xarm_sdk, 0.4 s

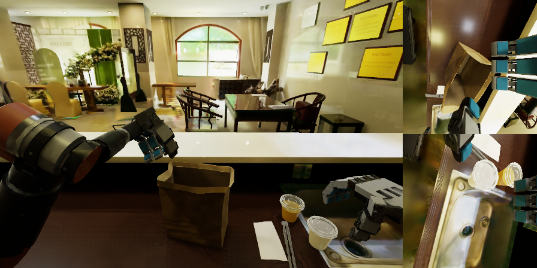R 555 -450 150, 5 1 -100, -93 37 -4, 108, tips -101 -44 147, -142 -171 142, -113 -188 140, -86 -207 137. L 627 95 346, 0 -49 -87, 83 49 -28, 38, tips -100 64 136, -100 116 136, -72 130 133, -44 142 127. Base. Head 0 21. Camera 113 1 602, 93 -1 -36, -1 -100 0
right.set_servo_cartesian([555.0, -449.8, 149.8, -177.7, 1.7, -111.5])
right.set_gripper_position(644)
right.move_thumb(-101.4, -43.7, 146.7)
right.move_index(-141.5, -171.1, 142.0)
right.move_middle(-112.9, -188.1, 139.6)
right.move_ring(-85.6, -206.8, 136.6)
left.set_servo_cartesian([626.6, 95.4, 345.9, -162.2, 24.1, 128.1])
left.set_gripper_position(225)
left.move_thumb(-100.1, 64.4, 136.2)
left.move_index(-99.7, 116.2, 135.6)
left.move_middle(-72.1, 130.1, 133.1)
left.move_ring(-43.5, 141.6, 126.6)
base.move(0.0, 0.0, 0.0)
head.move(0.0, 20.8)

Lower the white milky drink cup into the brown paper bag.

right.set_servo_cartesian([555.0, -449.7, 150.1, -177.8, 1.7, -111.5])
right.set_gripper_position(651)
right.move_thumb(-101.0, -43.8, 146.7)
right.move_middle(-112.6, -187.7, 139.7)
right.move_ring(-85.5, -206.7, 136.6)
left.set_servo_cartesian([626.8, 95.5, 345.8, -162.2, 24.1, 128.1])
left.set_gripper_position(237)
left.move_thumb(-100.5, 65.0, 135.9)
left.move_index(-99.3, 115.6, 135.3)
left.move_middle(-72.0, 130.0, 133.0)
base.move(15.5, 12.7, -0.1)
